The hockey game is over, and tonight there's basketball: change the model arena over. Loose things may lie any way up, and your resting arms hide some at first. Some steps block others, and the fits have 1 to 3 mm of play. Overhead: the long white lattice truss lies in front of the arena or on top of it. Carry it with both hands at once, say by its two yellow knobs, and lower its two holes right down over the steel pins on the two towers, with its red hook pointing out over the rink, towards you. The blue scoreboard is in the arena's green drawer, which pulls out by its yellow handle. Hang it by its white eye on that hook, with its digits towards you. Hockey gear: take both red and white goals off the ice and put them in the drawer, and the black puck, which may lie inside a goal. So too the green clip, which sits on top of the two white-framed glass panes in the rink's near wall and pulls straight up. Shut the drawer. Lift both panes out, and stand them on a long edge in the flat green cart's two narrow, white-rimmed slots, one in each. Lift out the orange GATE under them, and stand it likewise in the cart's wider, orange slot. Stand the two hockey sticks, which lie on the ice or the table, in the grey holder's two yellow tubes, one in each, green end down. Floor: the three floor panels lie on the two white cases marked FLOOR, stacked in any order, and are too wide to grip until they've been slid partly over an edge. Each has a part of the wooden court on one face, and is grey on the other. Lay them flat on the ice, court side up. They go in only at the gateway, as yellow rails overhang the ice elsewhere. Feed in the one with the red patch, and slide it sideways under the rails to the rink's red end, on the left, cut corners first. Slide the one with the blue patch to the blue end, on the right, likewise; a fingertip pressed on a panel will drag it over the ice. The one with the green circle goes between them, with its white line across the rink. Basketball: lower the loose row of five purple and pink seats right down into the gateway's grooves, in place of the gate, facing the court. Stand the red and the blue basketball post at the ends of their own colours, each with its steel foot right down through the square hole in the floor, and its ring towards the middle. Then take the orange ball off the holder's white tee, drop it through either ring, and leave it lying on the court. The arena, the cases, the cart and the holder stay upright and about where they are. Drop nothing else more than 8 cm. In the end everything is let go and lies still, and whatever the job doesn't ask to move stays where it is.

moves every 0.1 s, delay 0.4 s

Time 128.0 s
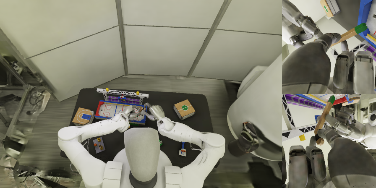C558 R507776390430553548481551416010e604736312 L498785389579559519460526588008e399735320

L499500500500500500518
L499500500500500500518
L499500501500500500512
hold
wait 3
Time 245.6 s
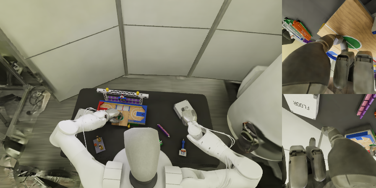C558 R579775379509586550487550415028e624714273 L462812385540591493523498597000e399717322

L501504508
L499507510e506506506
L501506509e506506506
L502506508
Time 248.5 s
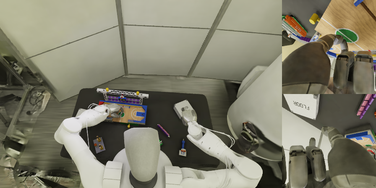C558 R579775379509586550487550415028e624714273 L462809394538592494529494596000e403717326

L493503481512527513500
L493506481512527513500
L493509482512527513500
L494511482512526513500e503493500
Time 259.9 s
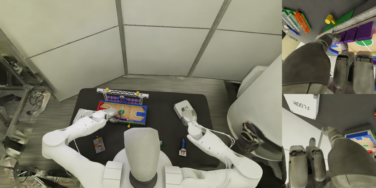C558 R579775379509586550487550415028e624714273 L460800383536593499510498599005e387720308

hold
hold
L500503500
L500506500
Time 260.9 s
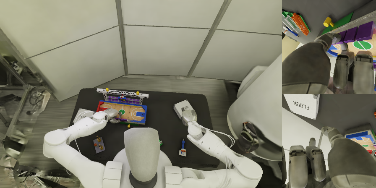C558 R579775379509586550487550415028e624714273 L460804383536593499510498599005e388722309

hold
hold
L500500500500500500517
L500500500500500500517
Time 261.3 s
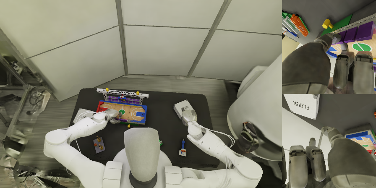C558 R579775379509586550487550415028e624714273 L460806383536593499510498599005e389722310

L500500500500500500511
hold
hold
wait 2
R488505499497497502500 L497492500
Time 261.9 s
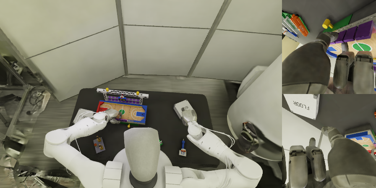C558 R579775379509586550487550415028e624714274 L460806383536593499510498599017e388722310

R476511498494494504500 L494484500
R461519496490491505500 L478477500504497502500
R449525494488488507500 L463473500507495505500
R445526491487487508500 L451476499508493507500
R445526488487487507500 L445480498510492507500
R446525484488487507500 L443482498511491507500
R447525480488487507500 L443482498511491508500
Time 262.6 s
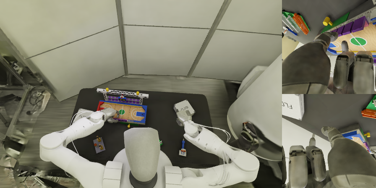C558 R566781377499592540494540408028e621710282 L454798382534594503508494599017e384720303

R449525475488488507500 L443481498511491508500
R451524471488489507500 L443481497511491508500
R453522468488489506500 L443481497511491508500
R454521465489489506500 L443481497511491508500
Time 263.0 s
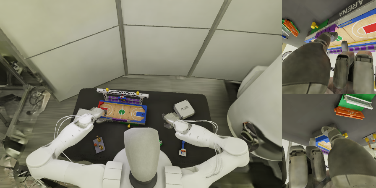C558 R546791372484596522507523403028e615708297 L434791381523596518500482598017e378721285

R455521463490490506500 L444481497511492507500
R456521461490490506500 L445482497511492507500
R458520459490490506500 L459487498508493506500
R459519458490490506500 L473492498505496504500
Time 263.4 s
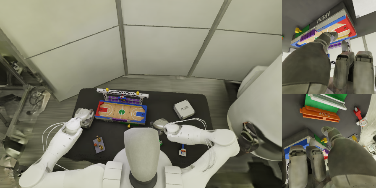C558 R523802357472596498524505403028e607712310 L406781379505592538490463592017e376725265

R460519458491491506500 L488496499503498501500e500494497
R461519458491491505500 L497499500e499493501
R471513469493493504500
R481508480495496503500
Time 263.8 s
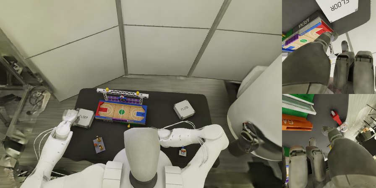C558 R505811340466592479538493408028e598719319 L387775378492586550485450585017e378727256

R491504491
R497501497
hold
hold
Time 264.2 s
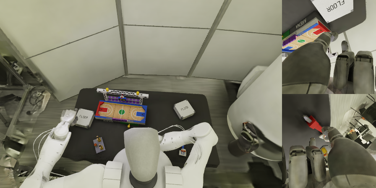C558 R491817325463586465549486414028e590727324 L385774377491586551484448584017e378726255

hold
R498506500
R497512500501500500500
R497515498
R497517497
R497512497
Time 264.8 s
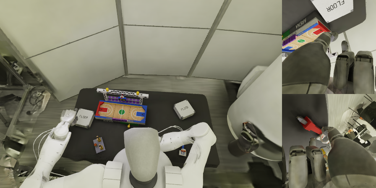C558 R490819324463585463550485414028e588729325 L385774377491586551484448584017e378726255

R498505498
hold
hold
hold
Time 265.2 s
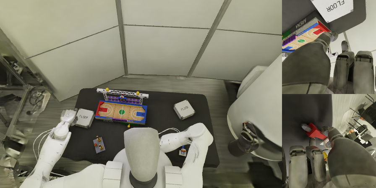C558 R488825323463586464550485414028e586733326 L385774377491586551484448584017e378726255

hold
R500502500500500500490
R500503500500500500490
R500503500
hold
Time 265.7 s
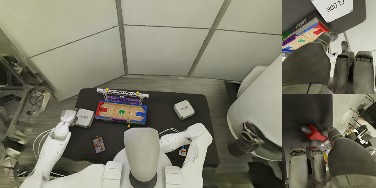C558 R488825323463586464550485414028e585734326 L385774377491586551484448584017e378726255

hold
hold
hold
R501500499500500499482
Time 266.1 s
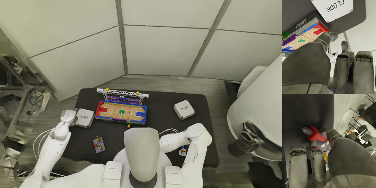C558 R488826323463585464550486414019e585735326 L385774377491586551484448584017e378726255

R501500499500500499482
R500501500500500500491
R500501500500500500492
R500500500500500500492
hold
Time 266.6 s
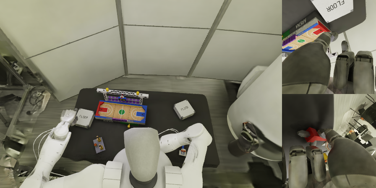C558 R488826323463586464549485414012e585735326 L385774377491586551484448584017e378726255

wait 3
R501494500 L514501498500505500509
R501487500 L528501495501509501509
R500476503 L547502492503514501505
R500469505499501500492 L561503490503518500500
R502473529493510503492 L566504489503520500500
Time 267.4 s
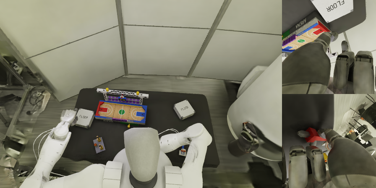C558 R488826322463586464550486414011e585734326 L386774377492585551485448584019e378725255

R503479551488517506492 L566504490503520500500
R504480557486520508492 L566504490503520500500
R504480556485521508492 L566503489503520500500
R505477553483523508492 L566503489503520500500
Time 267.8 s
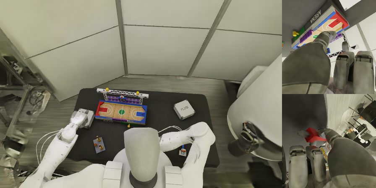C558 R488817323463585464549485414011e587729326 L404775375501584555501445584025e378725255

R504474550481525509492 L566503490503520500500
R504474539481526510492 L566503489503520500500
R504474528481526510492 L566504489504520500500
R505474516481527510492 L566504489504520500500
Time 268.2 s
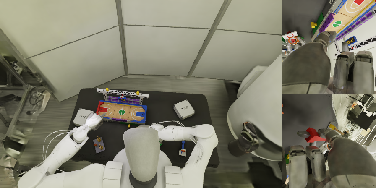C558 R489807349441570461521467408011e593729322 L437776370520581556529441575025e377724265

R504474506481527510492 L565503489503520501500
R504482501486519507492 L548502492502514501500
R503488499491512504492 L531502495501509500500
R501494500495506502492 L514501498501505500500
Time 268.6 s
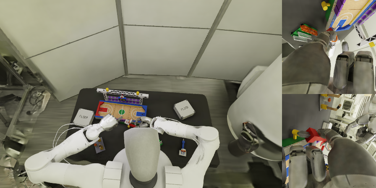C558 R490795364418550471493441419011e596731320 L465777366536577552549437560025e378722283

L504500499
hold
Le499504498
Le499504498
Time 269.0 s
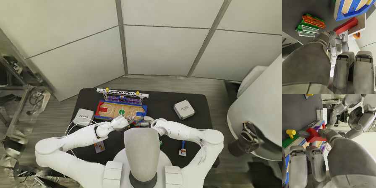C558 R491788365409538485480426435011e601732316 L483778364545576547560436548025e382721299

hold
hold
hold
L503506503499499500500
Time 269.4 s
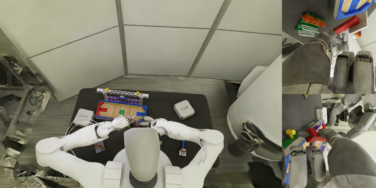C558 R491788365409538485480426436011e601732316 L483778364545576547560435547025e382721299

L507511506
L510516508
L512519510
L508513507
L504506502
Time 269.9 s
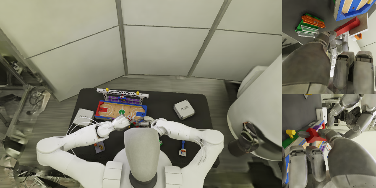C558 R491788365409538485480426436011e601732316 L484780365545577546560436548025e383722301

L501502501
hold
hold
hold
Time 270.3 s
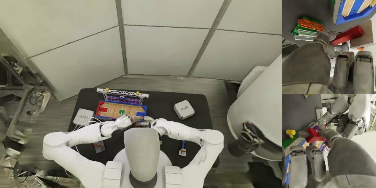C558 R491788365409538485480426436011e601732316 L488786368545577546560436549025e387724308

L501500500500500500474
L501500500500500500474
L500500500500500500490
L500500500500500500490
L500500500500500500490
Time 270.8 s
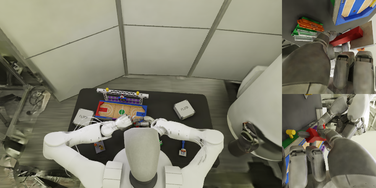C558 R491788365409538485480426436011e601732316 L488786368545577546560436549019e387724308

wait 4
R500500500501500500519
R500500500501500500519
R500500500500500500513
hold
hold
hold
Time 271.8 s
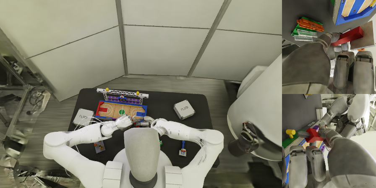C558 R491788365409538485480426436018e601732316 L488786368545577546560436549012e387724308

hold
R509496501 L496499502494494496490
R517493502 L492499504489489493490
R535490505505499493500 L487499508483483489490
R549489507510497486500 L484499510478478485490
R558489509516496478500 L483499510477476484490
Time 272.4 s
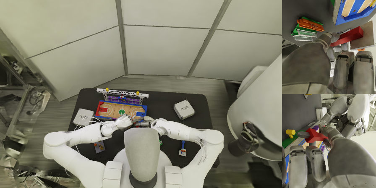C558 R492788365409538485480426436025e602731315 L488786369545577546558436551012e387724308

R562491509520495472500e517461476 L482499510477475484490
R563491509521494471500e514463474 L482499510478475484490
R563491509521494471500 L483499510479476484490
R563491509521494471500 L483499511479476483490
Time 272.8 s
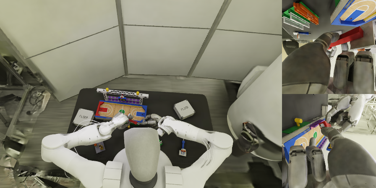C558 R508784367416553487472437427025e609724308 L482786372548579537528446580012e385724305

R563491509521494471500 L483499511478475483490
R562491508521494471500e511491468 L483499510479475483490
R562492508521494471500e510496468 L483499510480476482490
R561491508521494471500 L483500510479476482490
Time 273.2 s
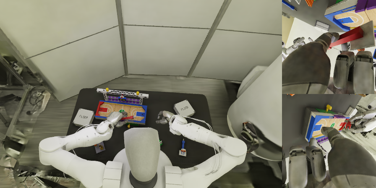C558 R535781371447585504461480410025e616712297 L473785377556577530483475595012e383725301

R560492507520495472500 L482500510479475482490
R544494505514496480500 L482500510480475481490
R529497503509498488500 L483500511480476481490
R514499502505499494500 L483500511480476481490
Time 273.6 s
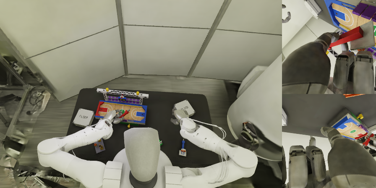C558 R562777376486594531472527408025e621710283 L465786381566569529447515584012e383725299

R503500500 L483501511481476480490
L483502510481476480490
L483501510481476480490e501495502
L482501511481476479490e500495502
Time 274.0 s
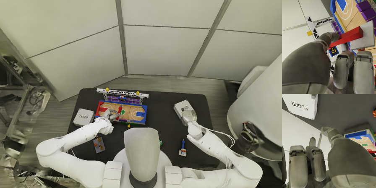C558 R579775378508587549487550414025e624715273 L457786385573559536432554549012e382725298

L483500512482477478490
L483502510483477477490
L482503510483477477490
L482503511483478477490
